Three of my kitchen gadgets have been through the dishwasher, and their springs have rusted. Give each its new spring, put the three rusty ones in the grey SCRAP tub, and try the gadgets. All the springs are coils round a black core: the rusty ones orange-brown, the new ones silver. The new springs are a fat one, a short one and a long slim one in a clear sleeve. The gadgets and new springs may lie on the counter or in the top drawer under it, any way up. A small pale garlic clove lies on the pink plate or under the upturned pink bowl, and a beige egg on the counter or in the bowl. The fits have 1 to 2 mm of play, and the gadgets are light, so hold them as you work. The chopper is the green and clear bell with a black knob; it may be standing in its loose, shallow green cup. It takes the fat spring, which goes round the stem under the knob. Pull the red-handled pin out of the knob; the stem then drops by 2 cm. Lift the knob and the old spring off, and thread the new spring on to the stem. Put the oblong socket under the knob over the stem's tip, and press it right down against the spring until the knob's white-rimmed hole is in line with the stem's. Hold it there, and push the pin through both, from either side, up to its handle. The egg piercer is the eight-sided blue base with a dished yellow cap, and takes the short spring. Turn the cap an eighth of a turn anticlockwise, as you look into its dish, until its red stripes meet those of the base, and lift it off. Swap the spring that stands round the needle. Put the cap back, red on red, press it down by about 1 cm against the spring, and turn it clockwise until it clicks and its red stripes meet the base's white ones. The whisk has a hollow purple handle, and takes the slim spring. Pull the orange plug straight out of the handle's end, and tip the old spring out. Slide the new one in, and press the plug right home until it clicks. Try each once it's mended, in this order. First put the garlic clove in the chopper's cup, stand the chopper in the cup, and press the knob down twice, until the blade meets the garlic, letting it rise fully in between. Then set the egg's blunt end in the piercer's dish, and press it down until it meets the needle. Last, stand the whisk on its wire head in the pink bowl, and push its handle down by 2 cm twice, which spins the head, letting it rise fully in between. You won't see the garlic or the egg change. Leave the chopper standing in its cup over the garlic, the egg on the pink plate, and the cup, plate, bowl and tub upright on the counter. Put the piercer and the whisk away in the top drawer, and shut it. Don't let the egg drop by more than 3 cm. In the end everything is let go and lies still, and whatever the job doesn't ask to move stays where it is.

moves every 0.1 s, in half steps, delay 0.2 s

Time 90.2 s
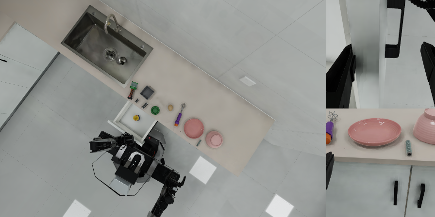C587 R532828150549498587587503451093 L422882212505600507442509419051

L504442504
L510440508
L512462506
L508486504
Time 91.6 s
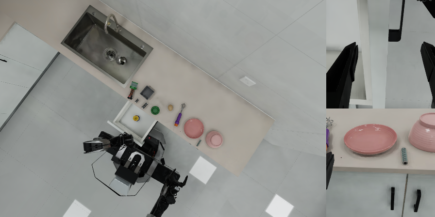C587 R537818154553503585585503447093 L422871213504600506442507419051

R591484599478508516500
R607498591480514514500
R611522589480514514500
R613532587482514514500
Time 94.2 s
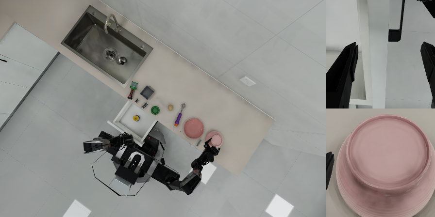C587 R607845202569546557564500423093 L422871213504600506442507419051

R504534506
R504548506
R506542506
R508532508
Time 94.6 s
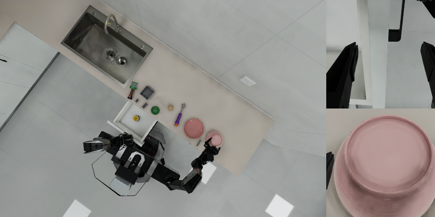C587 R608847203569544557564500423093 L422871213504600506442507419051

R512516510
R516504514
R516502514
R514502514
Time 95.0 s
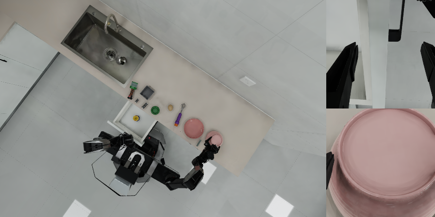C587 R610852204569545556563500423093 L422871213504600506442507419051

R512506510
R508508508
R504510504
R500510502
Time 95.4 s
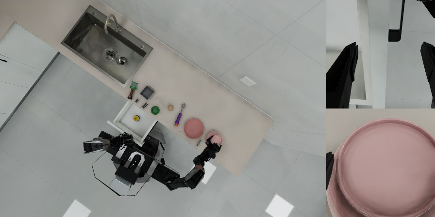C587 R612852207569545557563500423093 L422871213504600506442507419051

R500508500500500500460
R500506500500500500460
R498508500498500502460
R498508500498500502460
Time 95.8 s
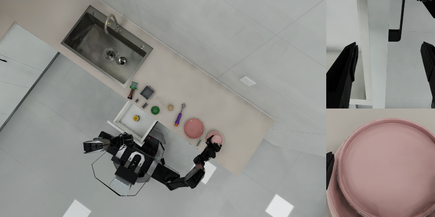C587 R613852207569545557563500423093 L422871213504600506442507419051

R498506500500500500460
R498486500
R496466498
R496452498
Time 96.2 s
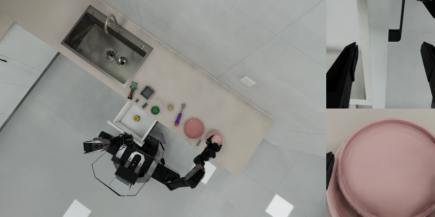C587 R613852207569545557563500423093 L422871213504600506442507419051

R500438502
R502452504
R500472504
R498492504
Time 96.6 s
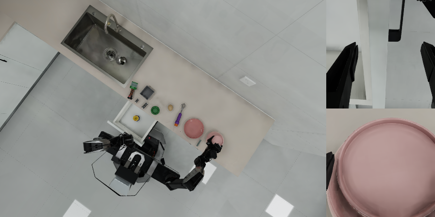C587 R612846206569547556563500422093 L422871213504600506442507419051

R498494504
R500494504
R500494504
R498494504
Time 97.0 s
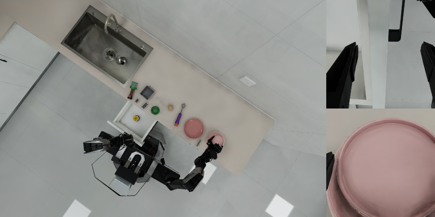C587 R613845206569546556563500422093 L422871213504600506442507419051

R498494504
R498494504
R500494504
R500494504
R500494502
R500494502
R500494502
R484488512506496504490 L512500504500490494486
R472484522510494508490 L524498508500482488486
R443470543518490514490 L548496517498468478492
R421462559526486518490 L564494525496456470500
R407460569530484520490 L570490533494452466500
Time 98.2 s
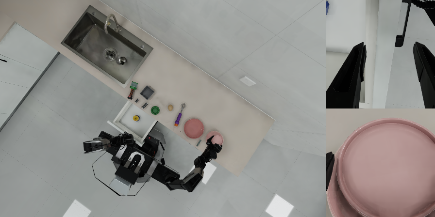C587 R610844208566547558563506423093 L425871214509599506450510414038

R405466567530484524490 L570486535494452464500
R403474567528482526490 L570482539492452464500
R403478565528482524490 L566480541492452464500
R401482565528484526490 L561476545490452464500
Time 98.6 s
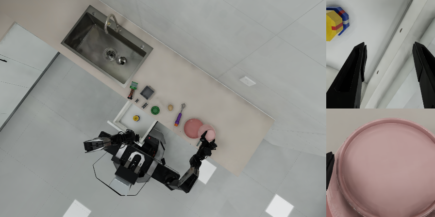C587 R593838220553544572566532432093 L439868220530595509486514402037

R399486567526482528490 L559472547488454464500
R399486567526482528490 L557466551486456462500
R401490565526484528490 L555462553486456462500
R401496565524482528490 L551458555484456462500
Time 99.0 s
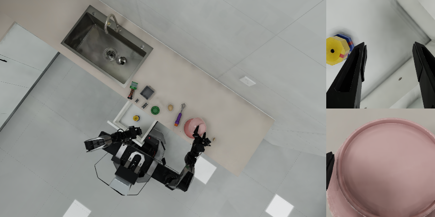C587 R575834233538538585562557447093 L452863229550586515523504403037

R399498567522482530490 L549458555484458460500
R399502565522482532490 L553454557485460458500
R399498567522482530490 L555456557483460458500
R399500567522482530490 L559454557483462458500
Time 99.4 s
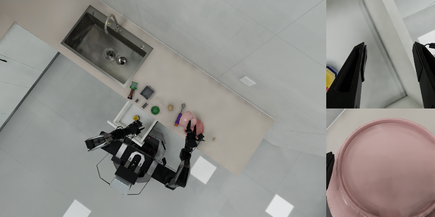C587 R558833245522529593551578464093 L462855240566571524550482415037

R399500567522482532490 L559456557483464456500
R399506565520482532490 L555454557481466454500
R401508563518484532490 L551454557479468456500
R409512557516484530490 L545450557479470454500
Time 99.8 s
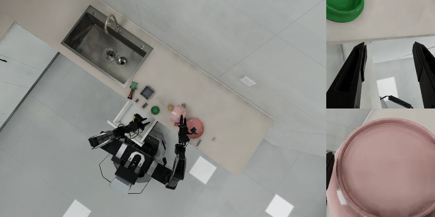C587 R540832257508518598533592481093 L474845251578553535561453436037

R417514551514486526490 L543448555479472452500
R429516545512488522490 L535450552479474452500
R433518541510490520490 L533450552479476450500
R450514531508492516490 L527450550477480448500
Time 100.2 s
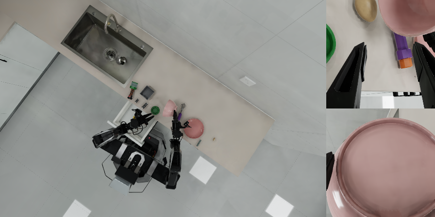C587 R524834268496508600514599493093 L483835261584532545551424459037

R462510522506494510490 L521452548477482448500
R480502512504496506490 L515458542481486456500
R488498504 L512464534484490462500
R492494502 L506474524490492474500
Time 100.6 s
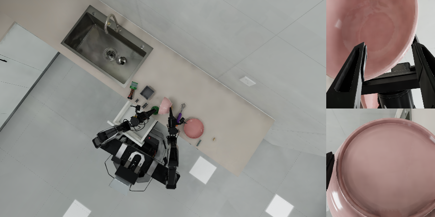C587 R516837273492503600504600497093 L488825271584510553524405480037

R494492500 L502484516494494486500
R492494500 L502492508498498492500
R492494500 L500494504
R492494500
